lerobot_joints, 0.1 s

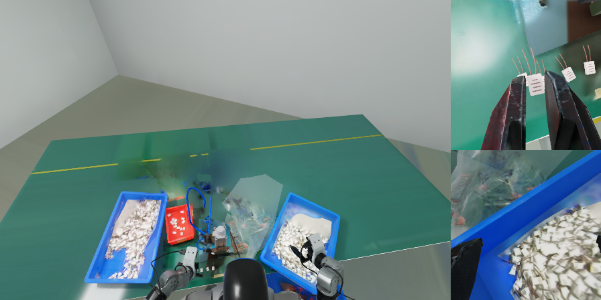R joints 1 -44 -49 -39 9 81 76, 229 -272 197, 72 37 -59, 40 -91 -9, 82. L joints 29 72 16 -48 -103 49 37, 163 186 69, 44 -18 -88, -14 -98 13, 10. Camera -49 69 1094, 67 -1 -74, 1 -100 2
{"right_j1.pos": 1.2, "right_j2.pos": -44.1, "right_j3.pos": -48.6, "right_j4.pos": -39.3, "right_j5.pos": 8.7, "right_j6.pos": 81.1, "right_j7.pos": 76.2, "right_grip.pos": 100, "left_j1.pos": 29.5, "left_j2.pos": 71.6, "left_j3.pos": 16.4, "left_j4.pos": -47.7, "left_j5.pos": -103.1, "left_j6.pos": 48.6, "left_j7.pos": 36.5, "left_grip.pos": 13}

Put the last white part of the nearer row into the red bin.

{"right_j1.pos": 1.2, "right_j2.pos": -44.1, "right_j3.pos": -48.6, "right_j4.pos": -39.3, "right_j5.pos": 8.7, "right_j6.pos": 81.1, "right_j7.pos": 76.2, "right_grip.pos": 100, "left_j1.pos": 29.8, "left_j2.pos": 72.2, "left_j3.pos": 19.8, "left_j4.pos": -45.2, "left_j5.pos": -103.5, "left_j6.pos": 48.8, "left_j7.pos": 34.7, "left_grip.pos": 0}
